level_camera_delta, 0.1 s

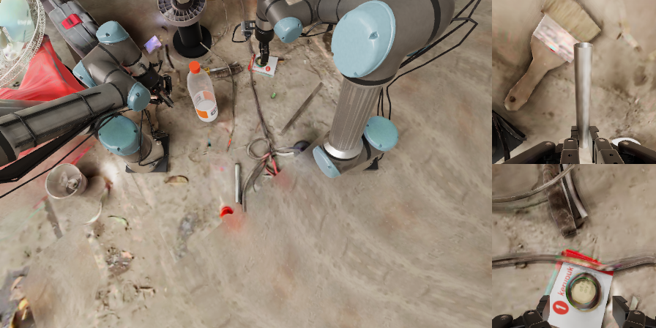R 79 927 720, 0 100 0, -7 0 100, 73. L -289 909 492, 30 93 -20, 63 -3 78, 15. Camera 991, 1 97 26, 100 -1 0

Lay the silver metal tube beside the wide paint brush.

R500500500500500500501 L505514449492551490485
